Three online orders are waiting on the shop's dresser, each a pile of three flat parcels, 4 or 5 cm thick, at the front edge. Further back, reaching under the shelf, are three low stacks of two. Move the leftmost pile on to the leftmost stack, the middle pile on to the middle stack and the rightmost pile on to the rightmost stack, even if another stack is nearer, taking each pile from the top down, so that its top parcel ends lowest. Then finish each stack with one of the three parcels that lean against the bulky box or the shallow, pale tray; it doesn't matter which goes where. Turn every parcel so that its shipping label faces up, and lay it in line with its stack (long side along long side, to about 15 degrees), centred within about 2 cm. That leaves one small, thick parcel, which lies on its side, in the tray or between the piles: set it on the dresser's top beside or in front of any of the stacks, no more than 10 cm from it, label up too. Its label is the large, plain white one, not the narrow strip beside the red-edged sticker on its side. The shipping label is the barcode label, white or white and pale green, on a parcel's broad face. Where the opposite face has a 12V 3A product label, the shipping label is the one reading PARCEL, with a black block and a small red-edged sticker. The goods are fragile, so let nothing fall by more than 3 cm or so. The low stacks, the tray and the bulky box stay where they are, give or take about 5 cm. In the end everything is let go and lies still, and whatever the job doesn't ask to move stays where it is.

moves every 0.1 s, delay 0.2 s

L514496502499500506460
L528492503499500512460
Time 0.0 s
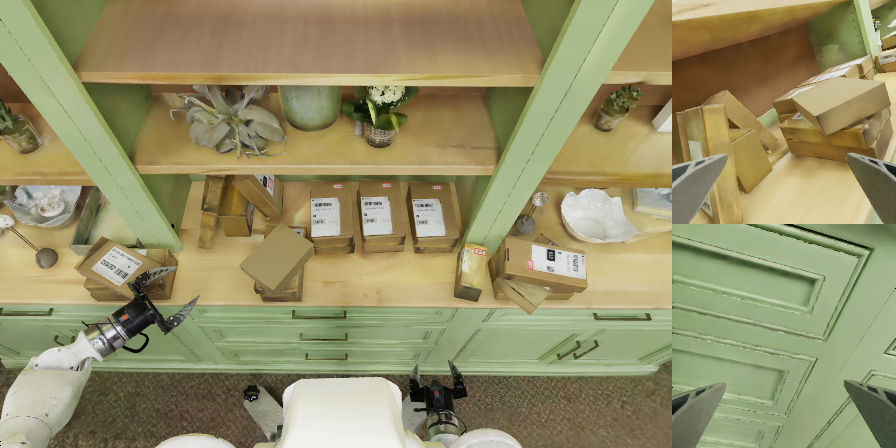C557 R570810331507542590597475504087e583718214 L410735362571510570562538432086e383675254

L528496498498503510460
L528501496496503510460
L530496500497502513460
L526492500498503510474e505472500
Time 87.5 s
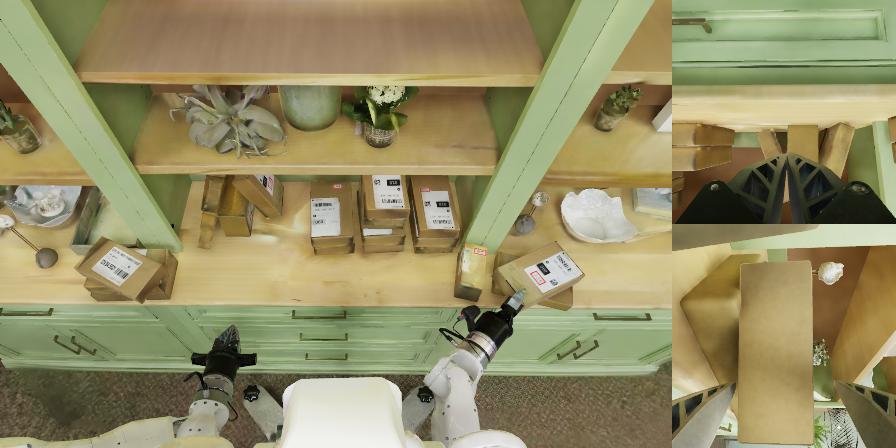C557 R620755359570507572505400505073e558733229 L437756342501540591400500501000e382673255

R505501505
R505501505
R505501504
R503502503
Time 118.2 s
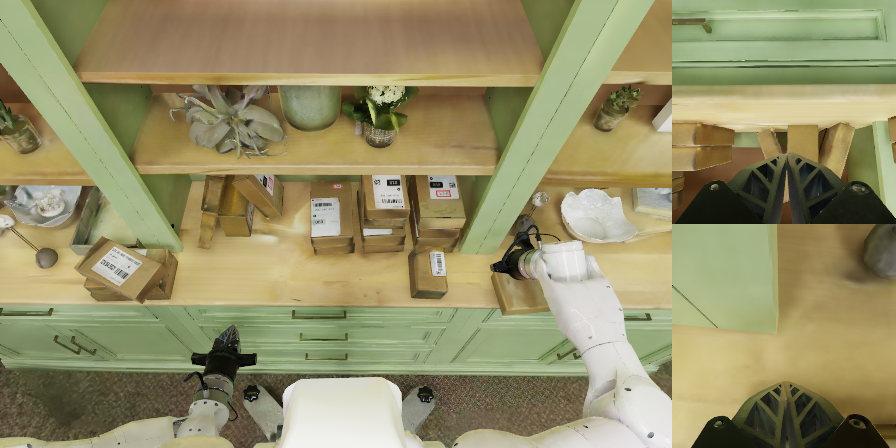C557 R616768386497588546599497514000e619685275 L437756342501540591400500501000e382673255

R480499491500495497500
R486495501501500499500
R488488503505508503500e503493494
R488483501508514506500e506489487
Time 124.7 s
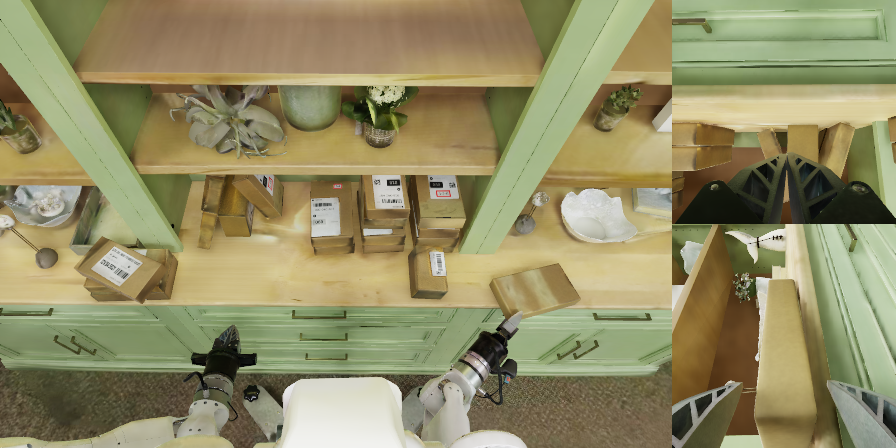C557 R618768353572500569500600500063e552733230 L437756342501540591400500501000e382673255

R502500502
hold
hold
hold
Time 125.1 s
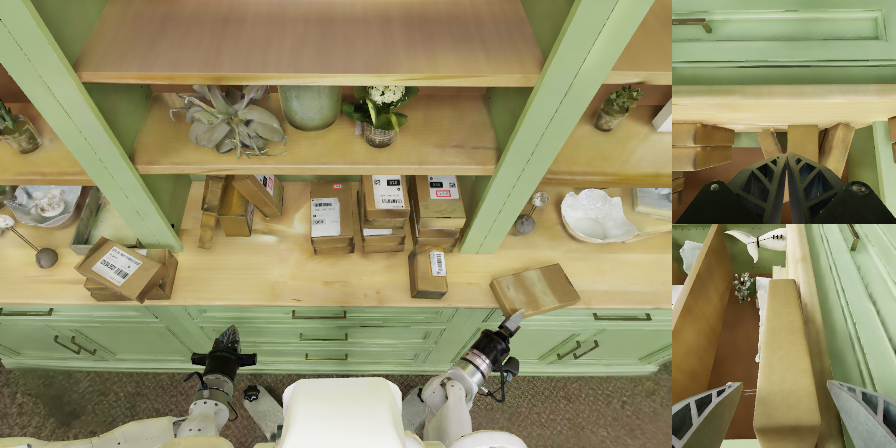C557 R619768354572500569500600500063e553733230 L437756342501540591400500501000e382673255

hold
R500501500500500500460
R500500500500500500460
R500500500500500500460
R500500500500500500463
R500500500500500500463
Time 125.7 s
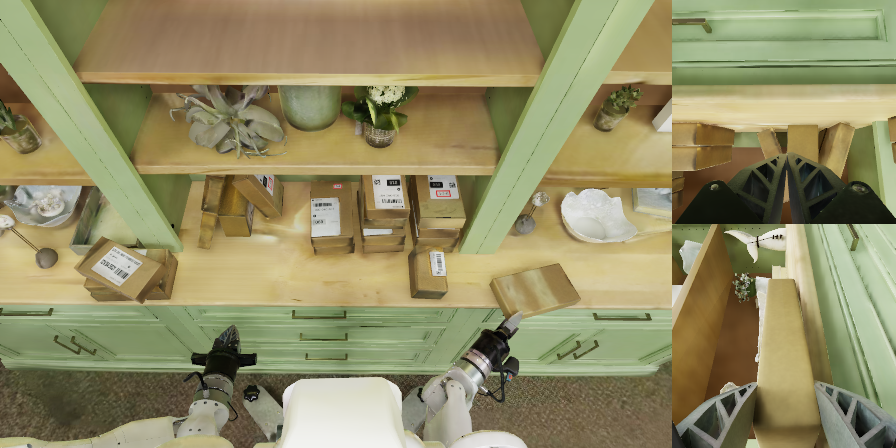C557 R619768354572500569500600500039e553733231 L437756342501540591400500501000e382673255

R500500500500500500463
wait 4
R496488498
R493476497500498500490
R483462492501496499490
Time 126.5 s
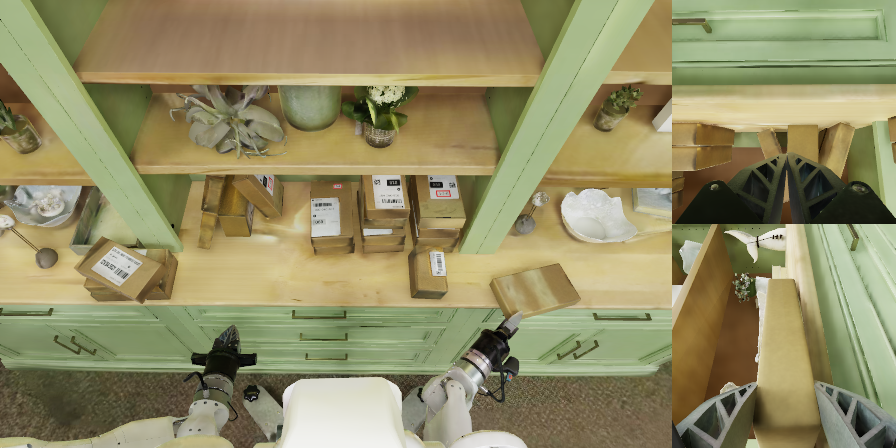C557 R619767353572501569499600499038e553732228 L437756342501540591400500501000e382673255

R476455489501494499490
R472452487501493499490
R472450486501493499490
R472450486501493499490
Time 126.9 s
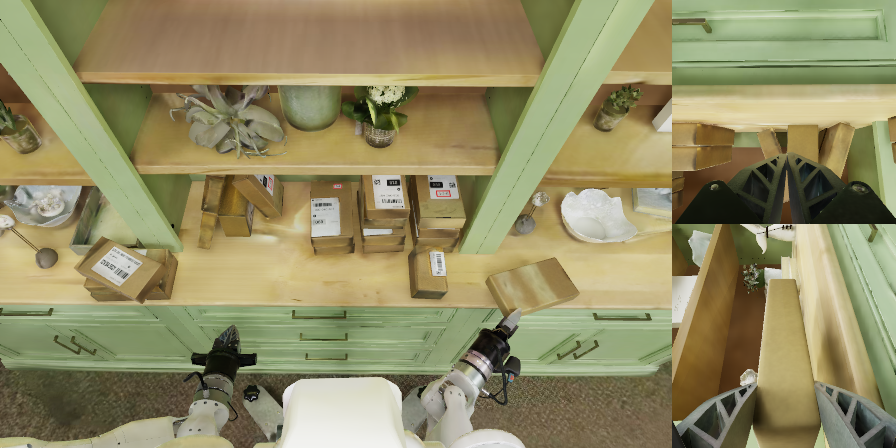C557 R611752350567501574499600499038e554727218 L437756342501540591400500501000e382673255

R471450486501493499490
R483469491487496482490
R494487496473499464490
R498497500469500459490e515498500
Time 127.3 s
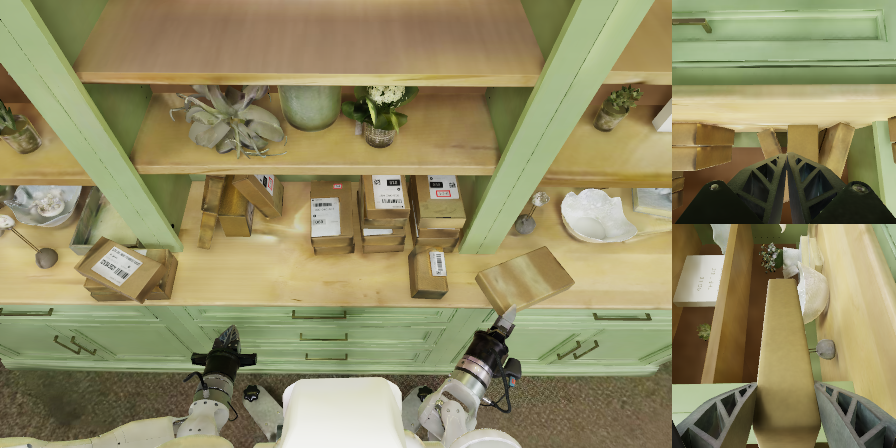C557 R602736345561501579517597485038e558720208 L437756342501540591400500501000e382673255

R497496501468499457490e500500500
R500497499466500455490
R502496498466501453490
R502497498467501454490
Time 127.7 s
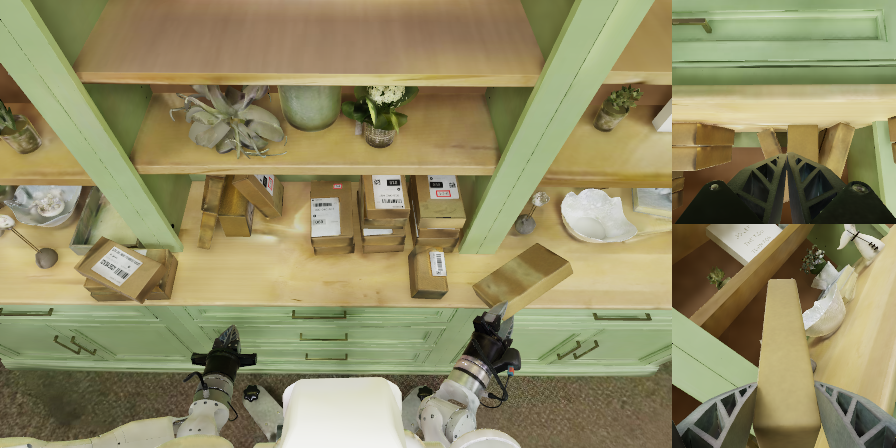C557 R601736345560501580561564453038e563719207 L437756342501540591400500501000e382673255

R500498500468500458490
R499498501469500459490
R499495501470500459490e526500507
R498497502469499459490e530499509
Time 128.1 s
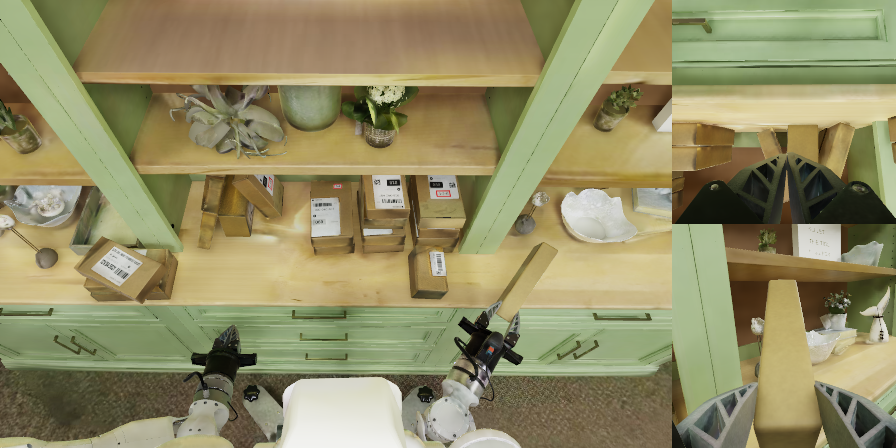C557 R602735344562501579577477440038e568719208 L437756342501540591400500501000e382673255

R497497503468498458490
R497498502469499459490
R497498502469499459490
R497498503469499458490
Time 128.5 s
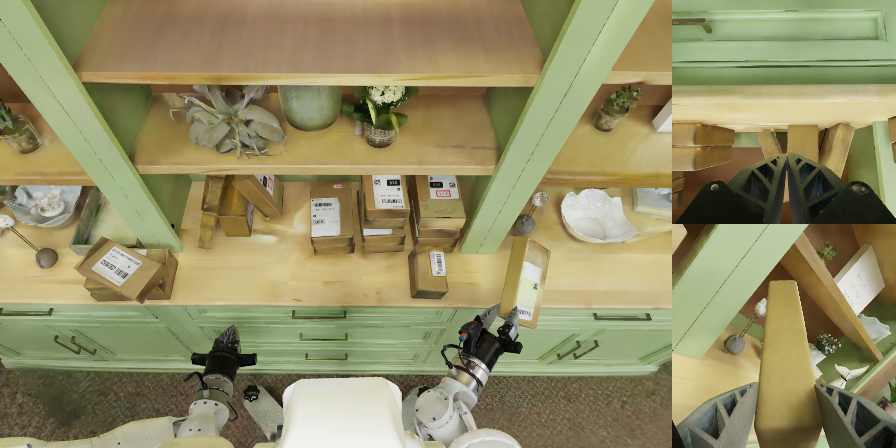C557 R602735344562501579548420463038e578718212 L437756342501540591400500501000e382673255

R496497503469498458490
R485498505487494471490
R481503500498492479490e460506478
R476508500505489487490e457506478
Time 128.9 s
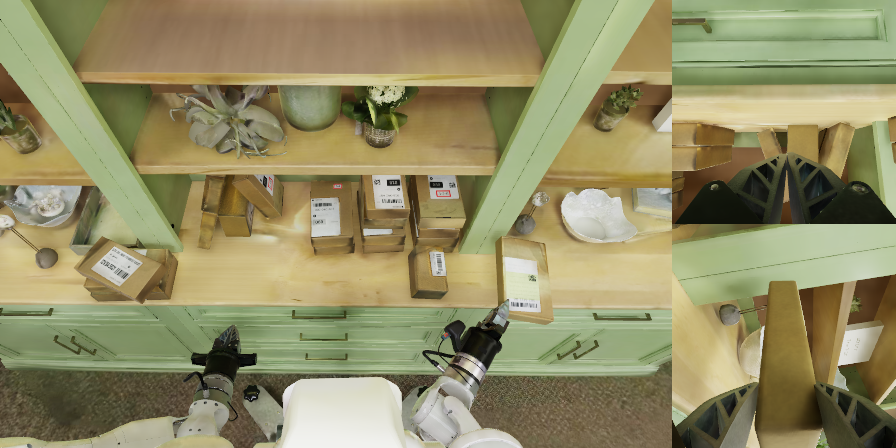C557 R599733346558495581500400494038e585718215 L437756342501540591400500501000e382673255

R480510497508491491490
R476505499510490490490
R473503501511489491490
R470502501511489491490
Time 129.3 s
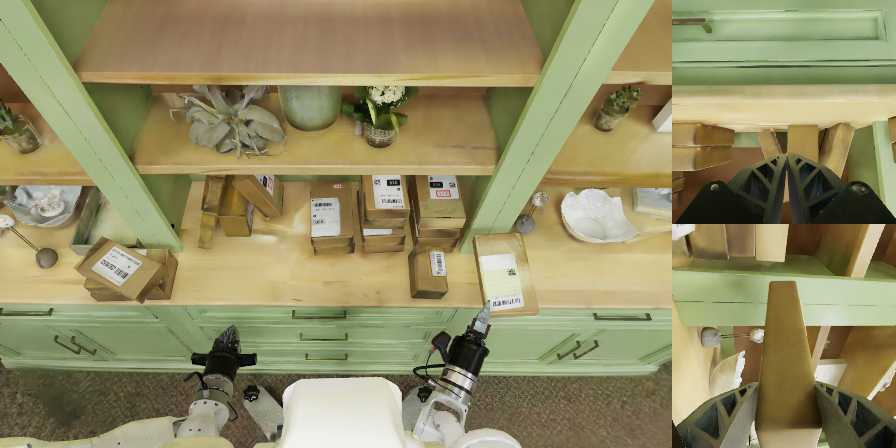C557 R589735346542477588485403481038e575720212 L437756342501540591400500501000e382673255

R469501500510490492490
R467495504507494494490
R466488507505498495490
R473487506504499497490
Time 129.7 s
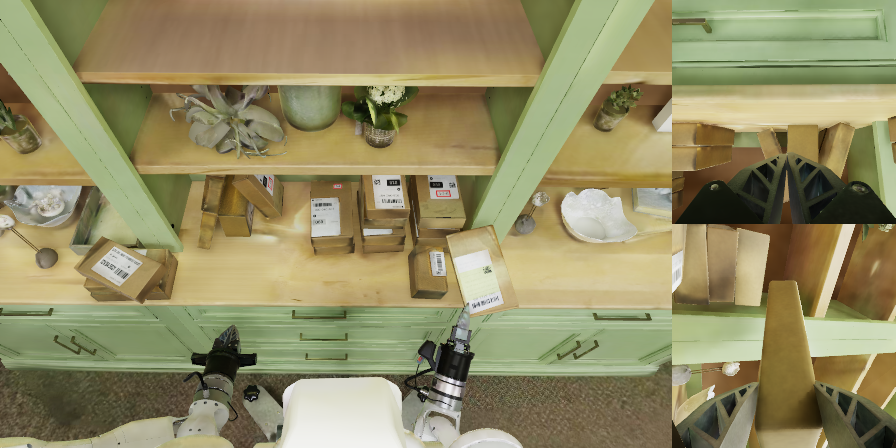C557 R577735346527461588478408467038e573723215 L437756342501540591400500501000e382673255

R476482513500503499490
R476475521497507500490
R475467528497507503490e472512512
R480469530496507504490e465513514
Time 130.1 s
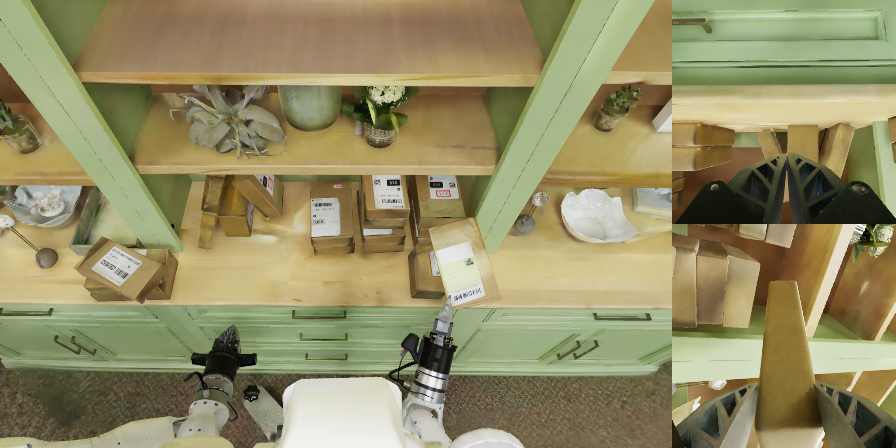C557 R567729352530461587472409469038e568727220 L437756342501540591400500501000e382673255

R487473530495507505490
R489475530495505505490
R491481521498503504490e468506512
R493483522498503504490e459504512
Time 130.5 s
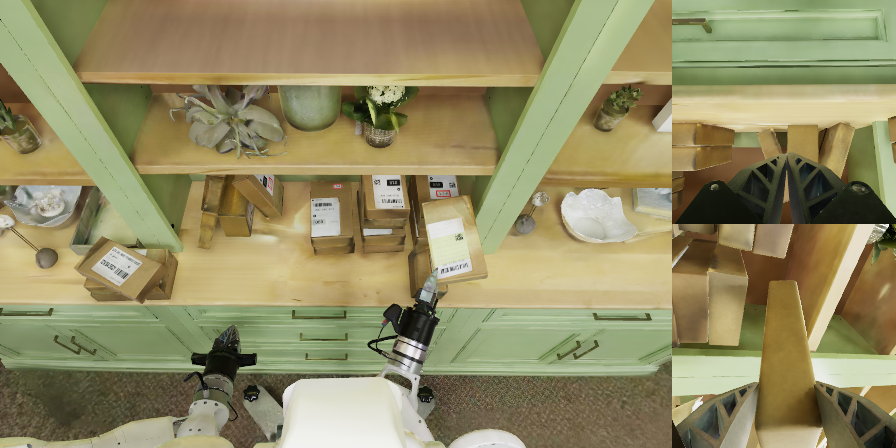C557 R561721364540472587475405481038e557731226 L437756342501540591400500501000e382673255

R497488528494504505490
R498486523496503504490
R498484525497502504490e474503522
R497489532494502505490e473503529
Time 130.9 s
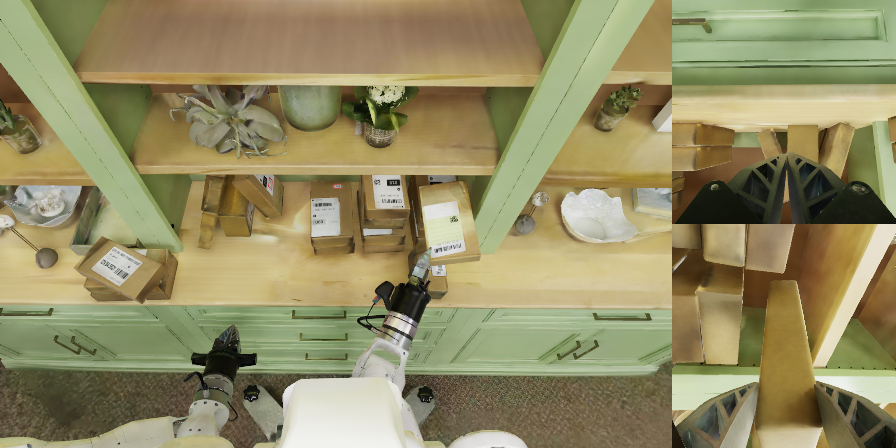C557 R558716373545479587480403487038e546733233 L437756342501540591400500501000e382673255

R499489526496502504490
R499489527496501504490
R500493532493501505490
R500491527496501505490e501503535
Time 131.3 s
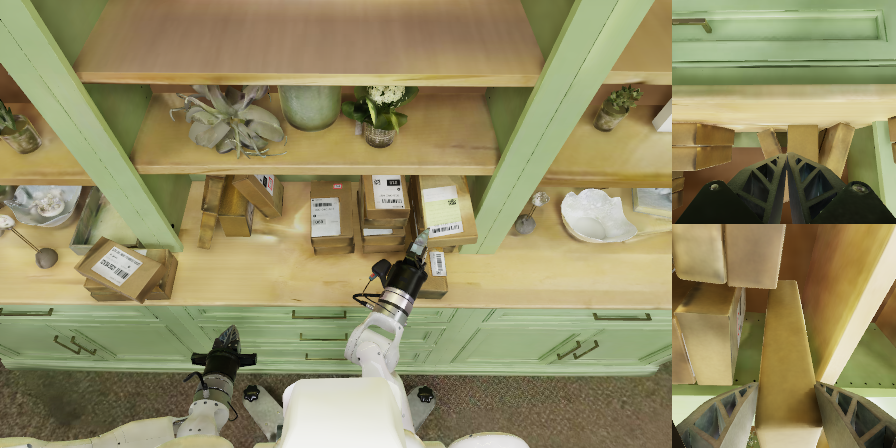C557 R557714384547490588485401497038e539734244 L437756342501540591400500501000e382673255

R501491528496501505490e508503537
R500494532494500504490
R500490525497499502490
R502493520497500503490
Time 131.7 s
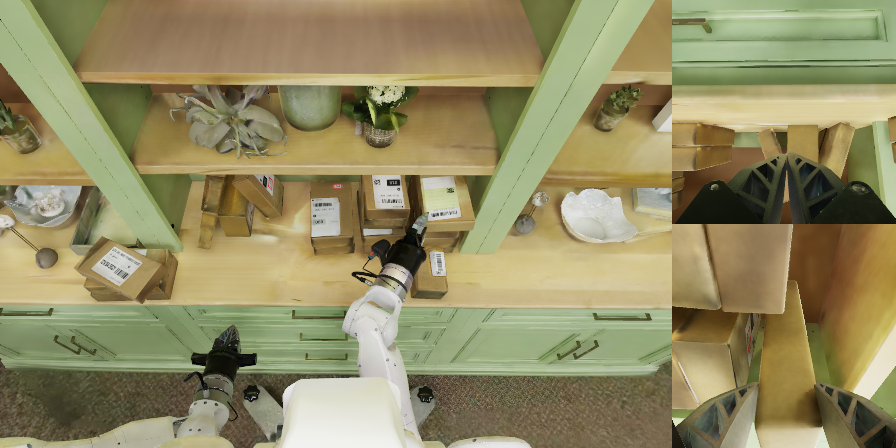C557 R558714396548503587493400507038e538735257 L437756342501540591400500501000e382673255

R502498520496500504490e510498528
R501496516498500502490e515499524
R501494514499499500490
R499498513498499502490
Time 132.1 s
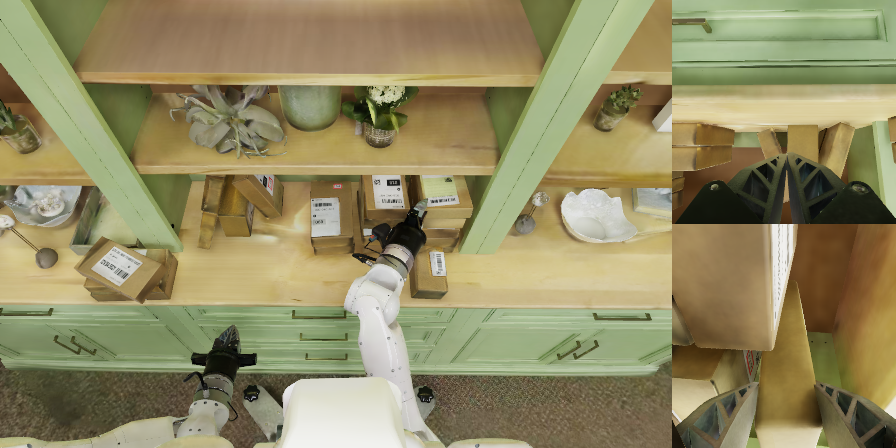C557 R559713404548509587498401512038e539734266 L437756342501540591400500501000e382673255

R501498512498500502490
R501497508e508498512
R500500504e511500507
R499501503
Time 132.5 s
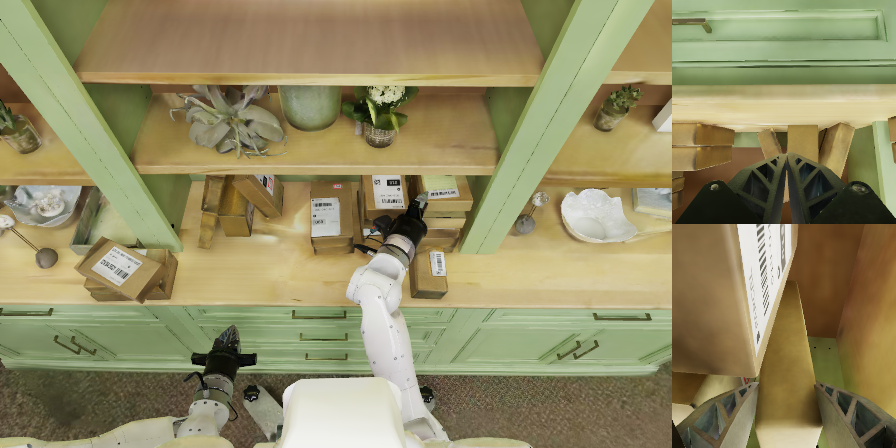C557 R559714408548513587501401515038e541733271 L437756342501540591400500501000e382673255

R498504502
R499504502
R499504501
R499503501
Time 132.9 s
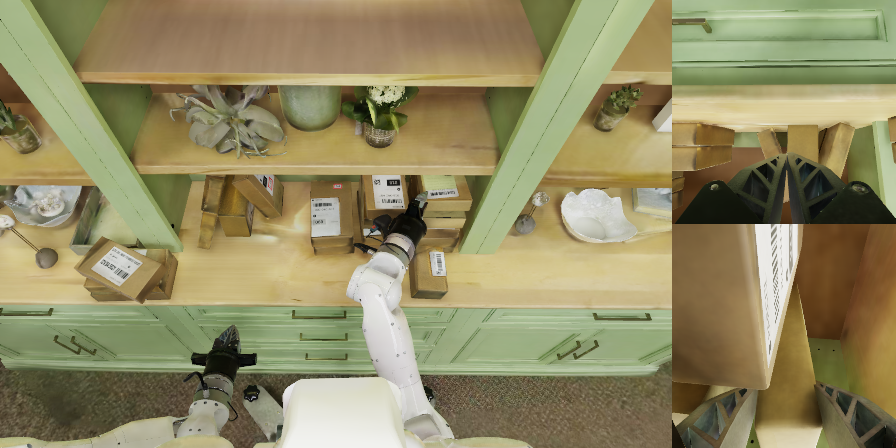C557 R559716409547513587500401514038e543733273 L437756342501540591400500501000e382673255

hold
hold
hold
hold
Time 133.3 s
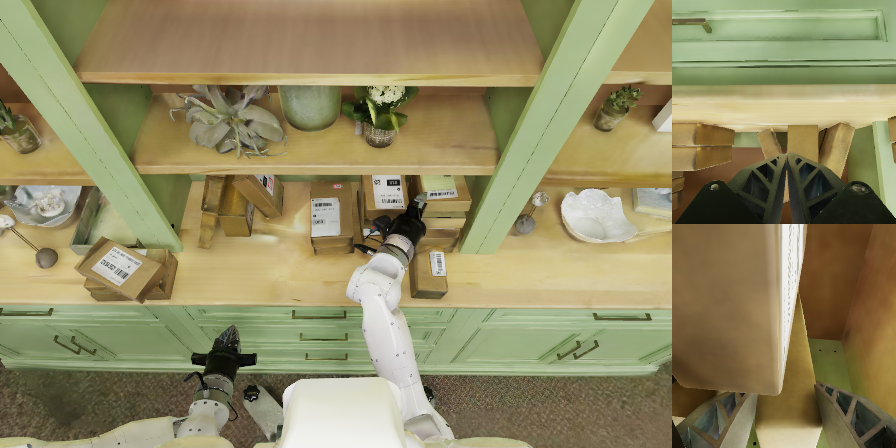C557 R559716409548512587500401514038e542733274 L437756342501540591400500501000e382673255

R501502500494500505520
R502504501489500510520
R503504502488501513517
R504497503489502512500
R498496495494501507500e503495514
R493494487e509502499
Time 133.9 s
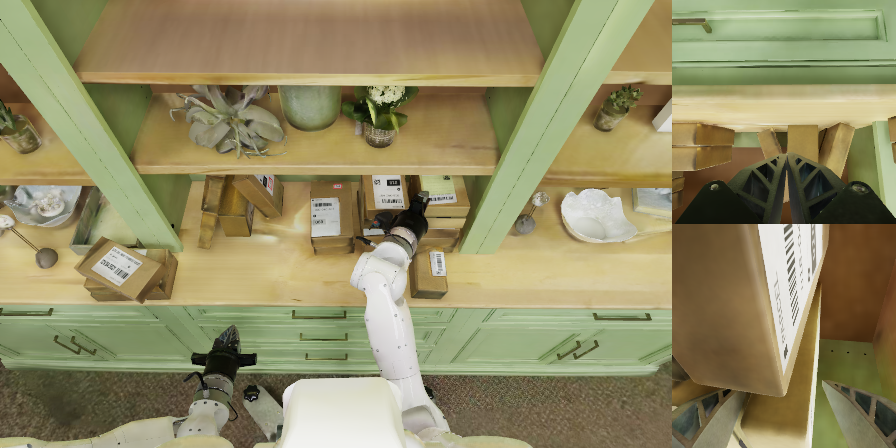C557 R560720409545535582515406532057e541731277 L437756342501540591400500501000e382673255

R489498482
R488500481
R490501482
R490501485
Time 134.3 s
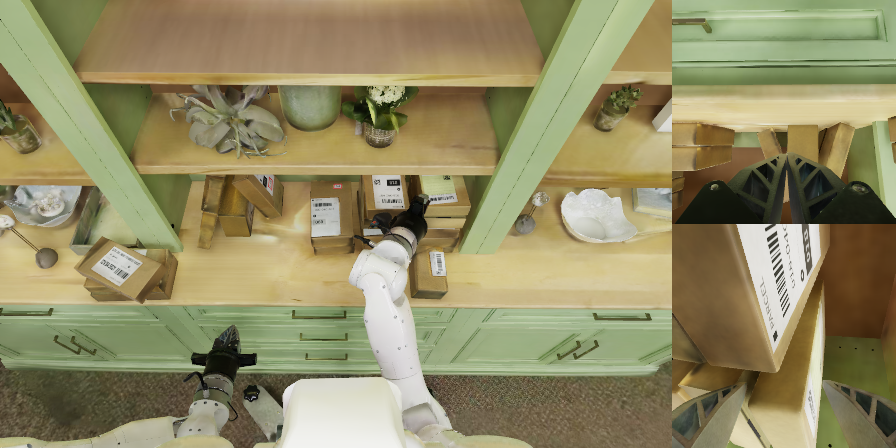C557 R557718403545536582516407532057e541731278 L437756342501540591400500501000e382673255

R492502488e504503494
R495501493e506502498
R497492494
R497484493
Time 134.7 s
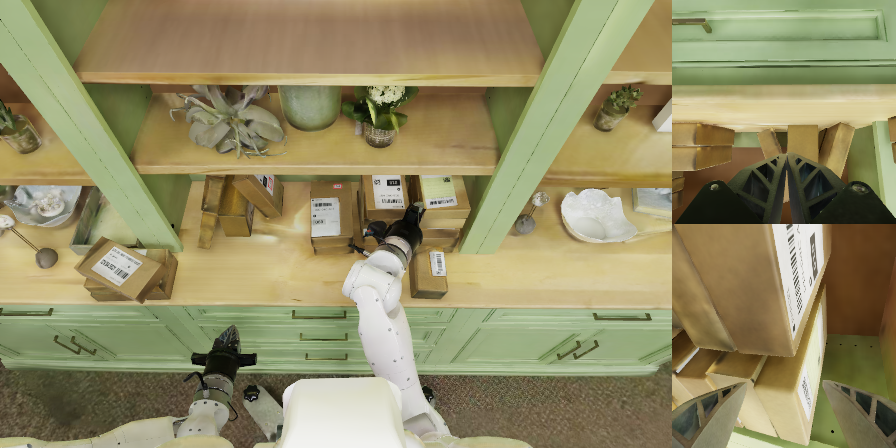C557 R554718399544536582517407532057e541732275 L437756342501540591400500501000e382673255

R496488497
R497495500
hold
hold
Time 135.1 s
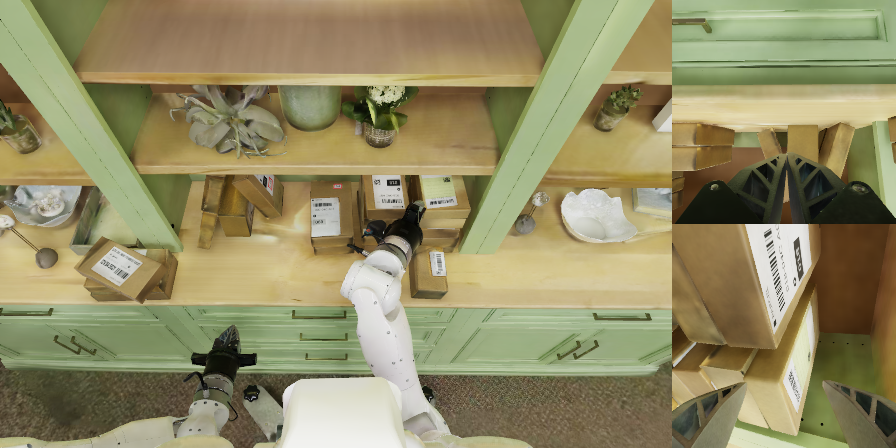C557 R554714397544536582517407532057e542732273 L437756342501540591400500501000e382673255

hold
R498508486501495499500 L494499501501496496540
R497514473502490499500 L489498503502491491540
R500518469502490498500 L489499503502491491540
R500517469502490498500 L490499502503492492540
R499519467502488499500 L488498503503491492527
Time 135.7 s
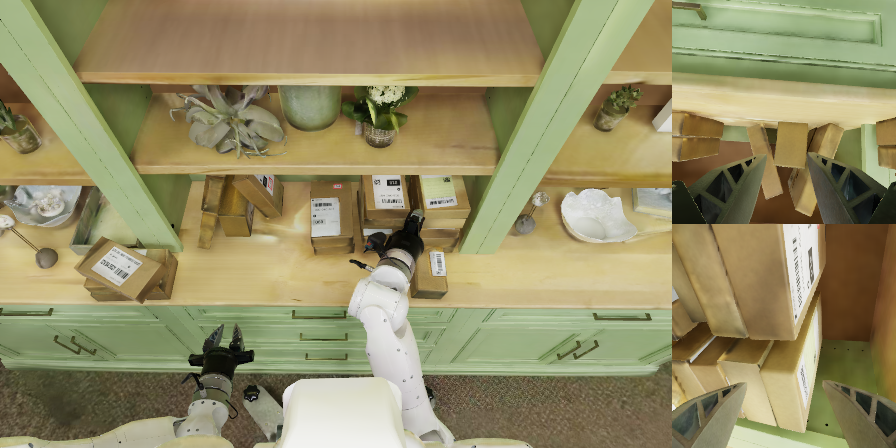C557 R553717390536533587513405530057e549735263 L434755343496538592401509492043e383674255

R499519465503488499500 L489500502502491492512
R501519464503489498500 L489498503503491492500
R501520464502489498500 L489498503504491491500
R502520465502489499500 L489499503504491491500
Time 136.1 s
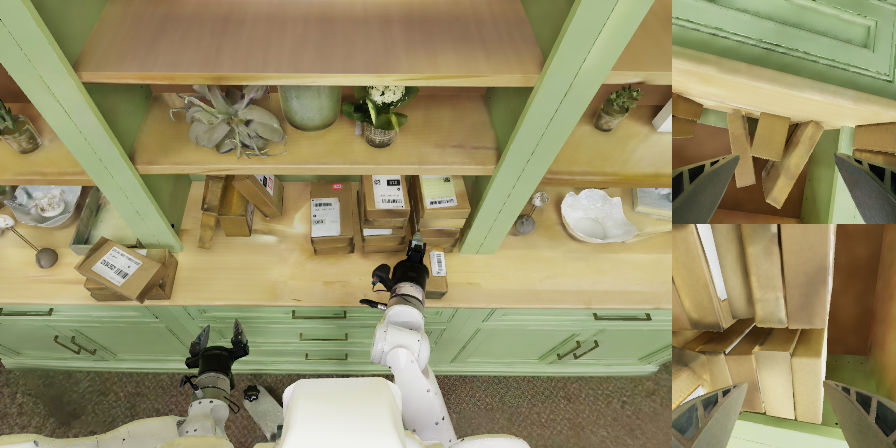C557 R551724378520527594506404526057e563734242 L429754344488535593404522480069e383676256

R502520465502489499500 L489499503504491492500
R502521464502489498500 L488499503504491492500
R501521465502489498500 L489499503504491492500
R501522465502489499500 L489499503504491492500
